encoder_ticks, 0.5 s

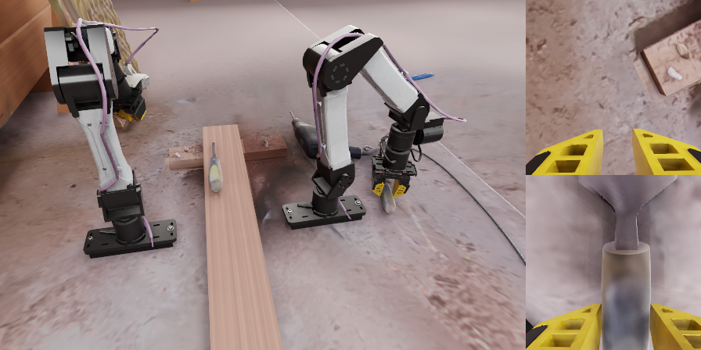R joints -81 79 36 -49 0 -61, 29 -411 27, -1 3 -100, -34 -94 -2, 31. L joints 4 83 69 -58 10 27, 315 222 168, 32 -16 -93, -43 -90 1, 20. Camera -666 57 632, 80 -16 -58, -20 -98 0
1129,2951,2461,1493,2050,1358,31,2093,2992,2836,1388,2164,2360,20

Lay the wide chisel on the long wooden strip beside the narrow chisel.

1133,2884,2576,1327,2054,1361,18,2093,2992,2835,1388,2164,2360,21
